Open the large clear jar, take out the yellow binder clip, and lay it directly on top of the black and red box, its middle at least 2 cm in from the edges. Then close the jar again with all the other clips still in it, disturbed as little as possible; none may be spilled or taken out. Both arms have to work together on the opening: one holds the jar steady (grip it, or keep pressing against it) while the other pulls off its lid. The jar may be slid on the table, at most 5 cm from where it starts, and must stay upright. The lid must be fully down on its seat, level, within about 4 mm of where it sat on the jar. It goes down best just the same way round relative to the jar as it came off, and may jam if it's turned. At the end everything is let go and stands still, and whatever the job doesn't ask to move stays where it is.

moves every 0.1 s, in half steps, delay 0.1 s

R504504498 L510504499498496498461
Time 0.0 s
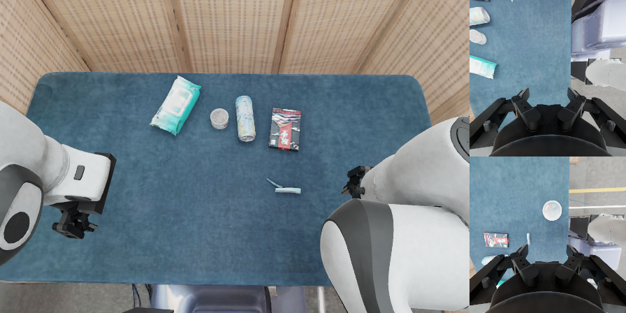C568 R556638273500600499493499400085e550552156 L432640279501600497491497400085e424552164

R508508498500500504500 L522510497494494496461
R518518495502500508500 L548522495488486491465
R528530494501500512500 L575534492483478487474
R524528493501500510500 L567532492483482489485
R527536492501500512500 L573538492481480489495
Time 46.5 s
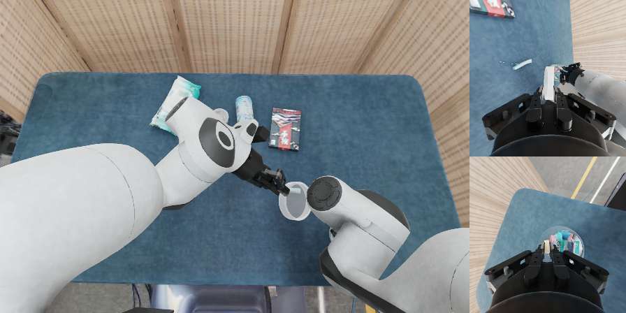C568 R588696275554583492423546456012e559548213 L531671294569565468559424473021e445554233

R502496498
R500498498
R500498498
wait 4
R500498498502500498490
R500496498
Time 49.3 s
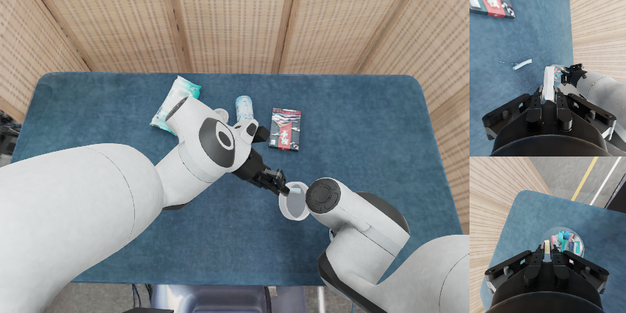C568 R588694275556583493424548456012e555547210 L531671294569565468559424473021e445554233

R498488498504502494490
R496486498504502494490
R496488500504502494490
R496492502504500494490
R496494502
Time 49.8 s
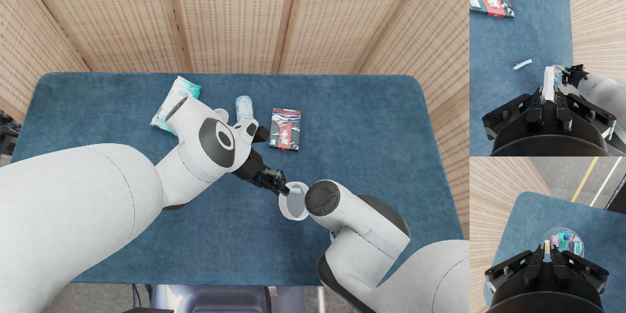C568 R588692274557582494424549457012e552546209 L531671294569565468559424473021e445554233

R494496502
R494498502
R494498502
R494498502
R494498502
R494498502
R494498502
R494498502
R494500502
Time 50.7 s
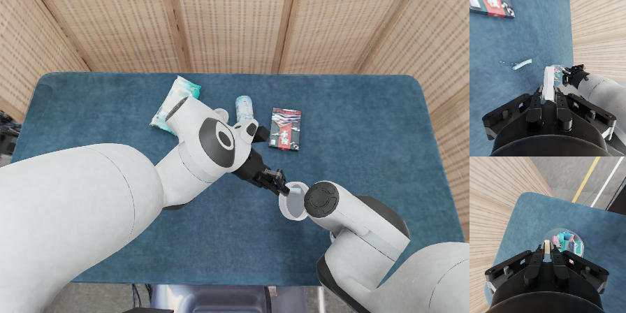C568 R588692274558582495425550457011e551546208 L531671294569565468559424473021e445554233

R496500502
hold
hold
hold
hold
R500494500
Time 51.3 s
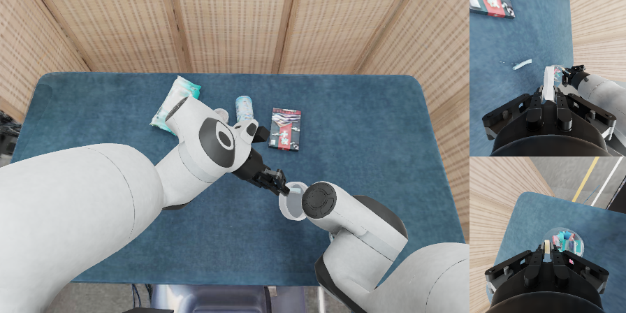C568 R587692274558581495425551458011e550546208 L531671294569565468559424473021e445554233

R498488498
R496468496
R494450494
R492424496
R494404498500496500490
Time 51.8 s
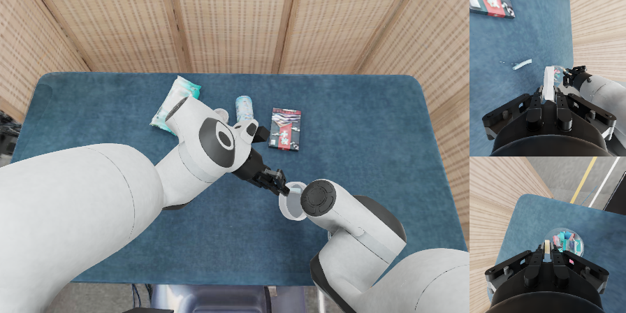C568 R585689273557582494424550459011e546546205 L531671294569565468559424473021e445554233

R500418498
R501422518500492504490
R496430532497492512490
R491450556491492524490
R488466575488492529490
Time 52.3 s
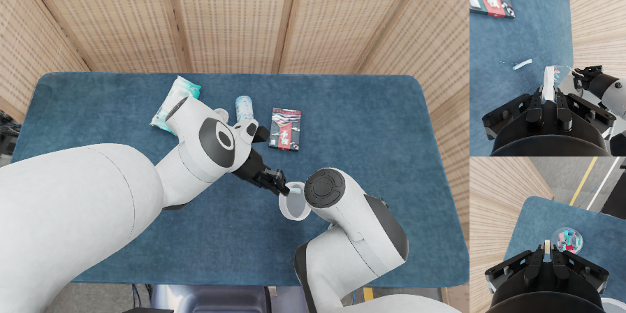C568 R583675277555583497424549458011e533546192 L531671294569565468559424473021e445554233

R487482581486494531490
R485500589484494535490
R481514595484494539490
R478520603484494541490
R485520579484496533490
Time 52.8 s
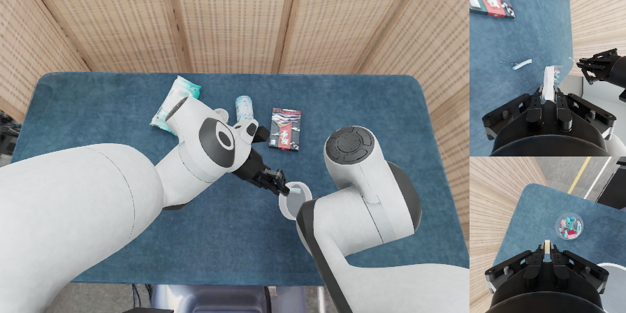C568 R580669291543590496419537454011e540545197 L531671294569565468559424473021e445554233

R487522583484496535490 L506502496
R487520587484494535490 L514504495
R484518599486494539490 L521504491500498498490
R491516580488494531490 L518504495
R487522583488494533490 L533506492498496496490
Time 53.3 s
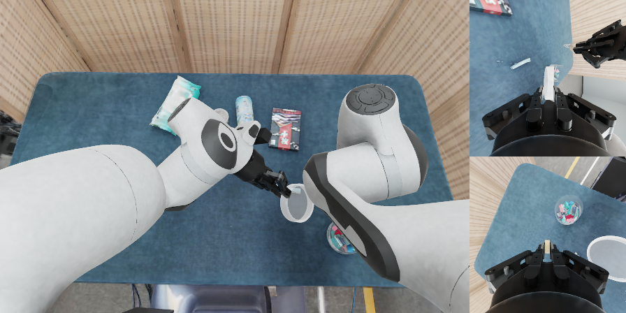C568 R576670305527596493416520450011e552547209 L532671293569565467559424473021e446555233

R483526585486494533490 L547508489498494492490
R477526595486494537490 L559510483497494490490
R468530602486494537490 L573512478497492490490
R460536606488492539490 L581514477497492488490
R456540604488492539490 L589514477497492488490
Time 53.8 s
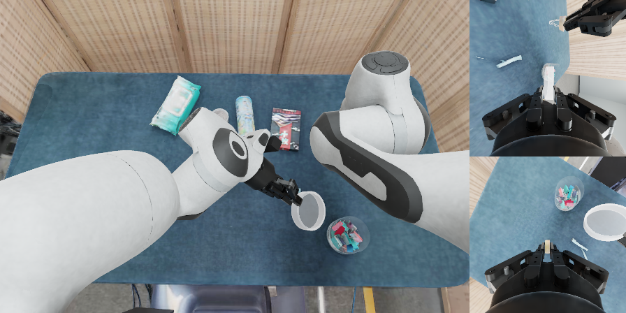C568 R572672319512599489415505448011e563552221 L540673288572561466556421475021e448556234

R467534578490494531490e555560585 L567512490499494490490
R467536578490494529490e547564585 L567512492499494490490
R467534580490494529490 L570512494499492488490
R461536588488494529490 L581512489497492488490
R474532573491494525490 L566510494499492490490
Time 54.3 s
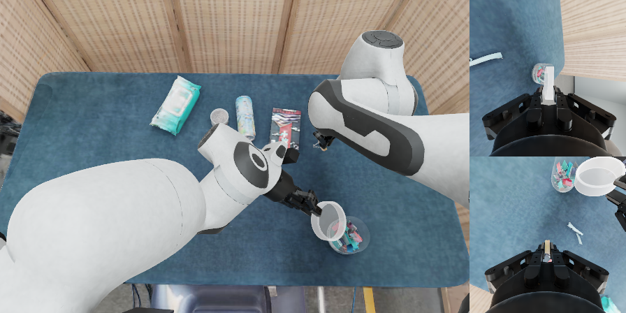C568 R563677332498599485417490446011e571560234 L552674282576555465551417478021e452558236

R476536577490494527490 L565512492499494490490
R475538581490494529490 L564512494499492490490
R471538586492494530490 L566514494497492488490
R480534575493496526490 L554512499498492492490
R482534569493496524490 L550514501498494492490
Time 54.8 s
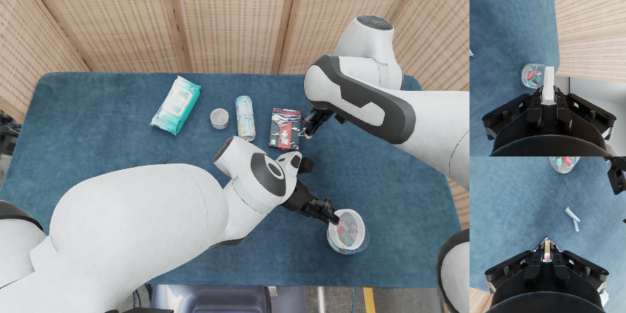C568 R555681343486597482420478444011e575570245 L562676277579550465546413480021e456561239

R486532561493496522490 L544512505498494492490
R489528559495496522490 L540512506499494490490
R493526554495496520490 L536512508498494492490
R497522546497496518490 L532510508498494492490
R502520540497496516490 L530508508498494492490
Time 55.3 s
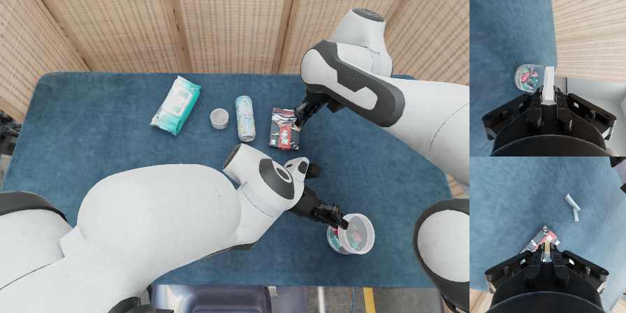C568 R549684351478595479423469444011e576580253 L568678275581546464543411482021e459564241

R504518534497496514490 L530506508498494492490
R506516532497496514490 L530506508498494492490
R506516530497496514490 L528506508498494492490
R508514527497496512490 L524506507498496494490
R511514521497498510490 L522504507498496494490
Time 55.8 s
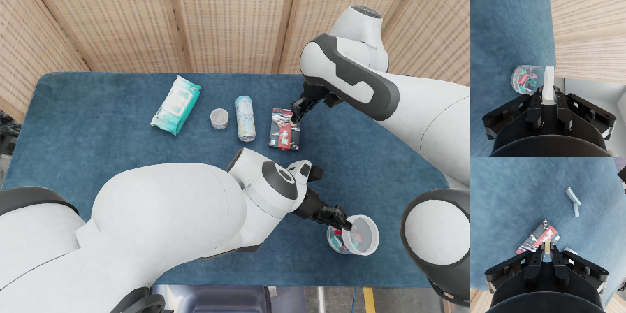C568 R547685355474594478425466444011e576585256 L571680274582544464540410483021e460566243

R513512517498498508490 L524504507498496492490
R515512513500498508490 L522502509498496494490
R517510511500498508490 L518500509498496494490
R517510511500498508490 L516498509498496494490
R517510511500498508490 L513496511498496494490
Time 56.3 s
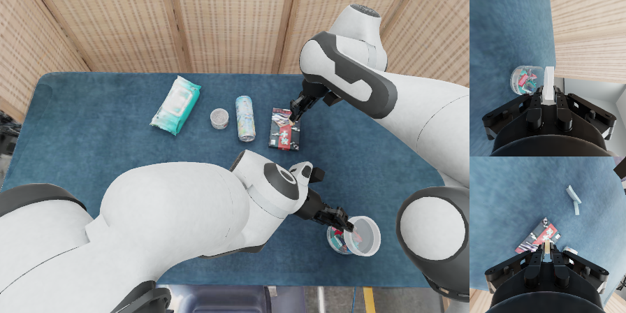C568 R546686356473594477425465444011e575587258 L572681273583543464539410483021e461567244

R517510511500498508490 L514494509498496496490
R517510511500498508490 L514494509498496496490
R517510511500498508490 L514494509498496496490
R518510509498498506490 L512494509498496496490
R514508507 L512494509498496496490
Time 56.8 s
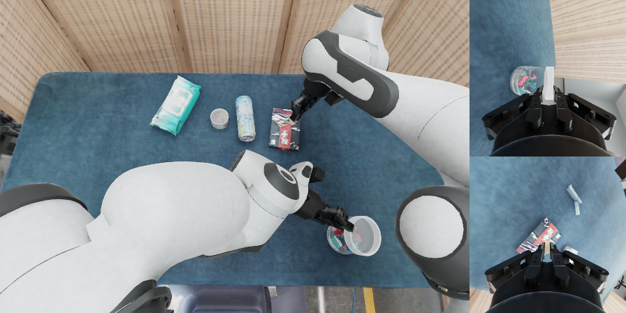C568 R547686357472593477426463443011e576588258 L572681274583543464539410483021e461568244

R506504504 L512494509498496496490
L512494509498496496490
L512494509498496496490
L510496507498496496490
L508498504
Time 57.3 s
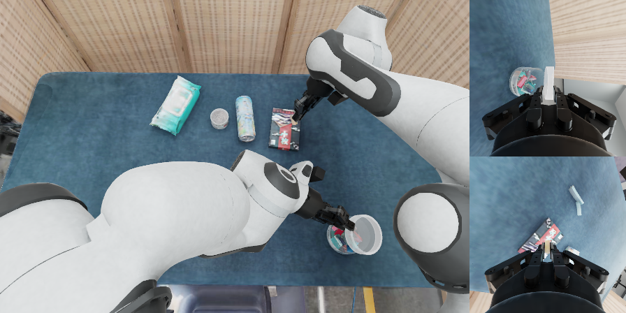C568 R549687358470592476427462444011e576590259 L573681274584542465539409484021e461568244

L504500502
hold
hold
hold
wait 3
R502504498 L482500493498496498490
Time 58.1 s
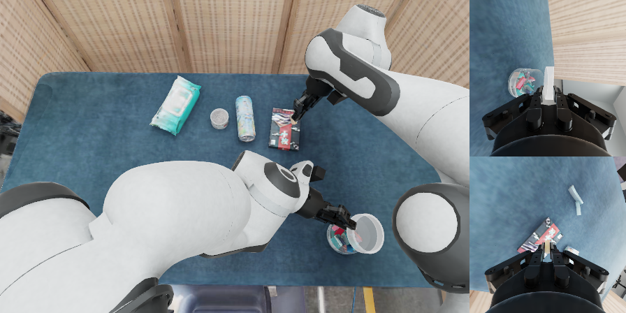C568 R548687358470592476427462443011e576590259 L574680275585541465538409485021e461568245

R502508498 L467500488498492498490
R502508498 L461500486498492498490
R500518498 L461510486498496498490
R500526498 L469512488498498496490
R500526500 L475510491
